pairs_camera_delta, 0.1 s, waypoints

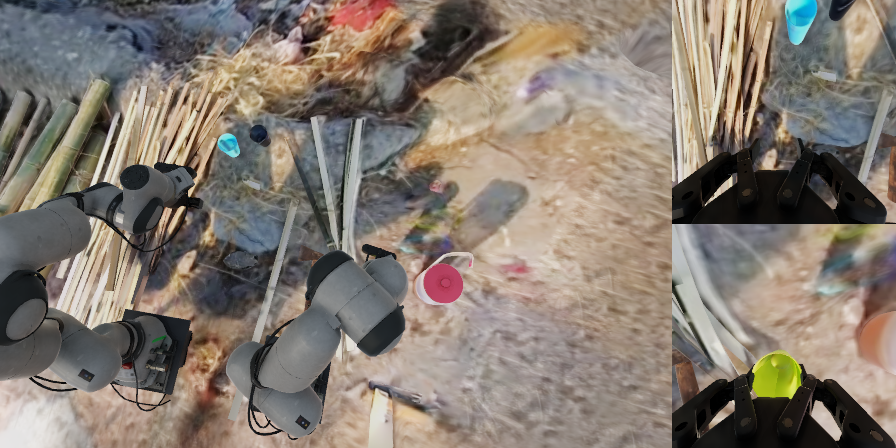R 129 195 1342, 5 15 99, 94 32 -10, 68. L -511 -68 1214, -3 13 99, 99 16 1, 64. Camera 1450, 0 -24 -97

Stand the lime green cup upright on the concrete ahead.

R: position x=-10 y=-9 z=-39 rotation rx=-0.1 ry=-0.3 rz=+0.0 grip=-40 | L: position x=+0 y=+0 z=+0 rotation rx=+0.3 ry=-0.2 rz=+0.2 grip=-1
